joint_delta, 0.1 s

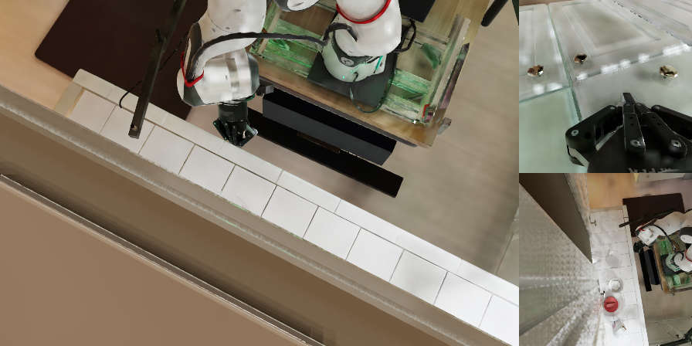R joints -61 24 18 -151 100 150 -133, 333 -180 -120, 54 30 -79, 7 92 40, 0. Camera 707 41 1516, -20 -9 -98, -39 92 0

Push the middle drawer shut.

R505513507515525490489500
